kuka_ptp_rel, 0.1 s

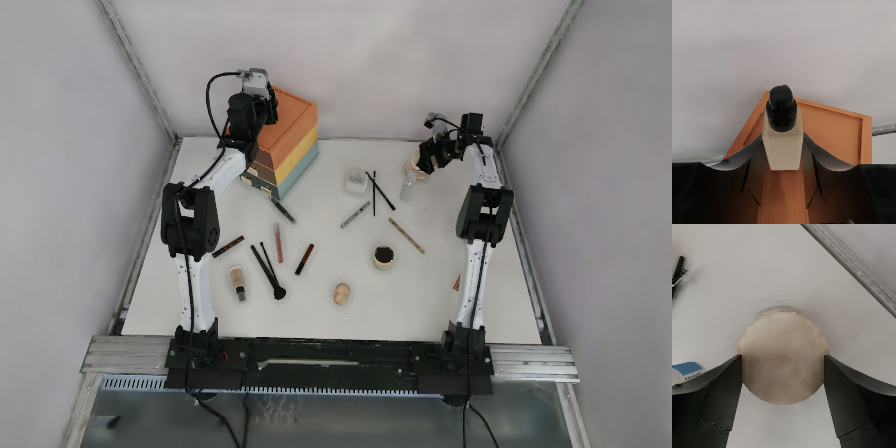R joints -7 150 135 -39 -39 -40, 615 -298 66, 54 57 -62, 72 -70 -1, 73. L joints -11 124 102 20 0 1, 648 188 265, 98 -18 -4, -18 -98 0, 32. Camera -196 -7 989, 52 0 -86, 2 -100 1

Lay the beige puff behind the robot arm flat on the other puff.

R: GRIP(67.6)
L: PTP_REL {A1 0.02, A2 0.00, A3 -0.15, A4 0.27, A5 0.15, A6 0.23}
L: GRIP(0.0)
